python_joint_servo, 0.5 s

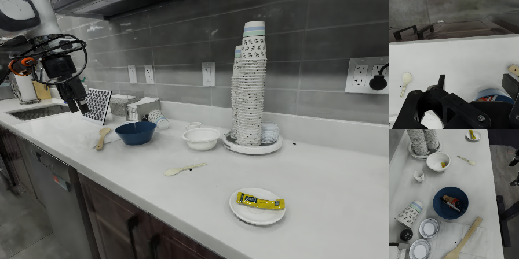R joints 1 -27 15 -150 -3 130 22, 409 89 198, 14 -11 -98, 8 99 -9, 88. Camera 136 -576 337, 74 59 -32, 61 -79 -5
arm.servo_j([0.011, -0.477, 0.270, -2.614, -0.053, 2.275, 0.389])
arm.gripper.move(0.088)

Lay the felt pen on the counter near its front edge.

arm.servo_j([-0.036, -0.259, 0.303, -2.444, -0.080, 2.291, 0.499])
arm.gripper.move(0.034)
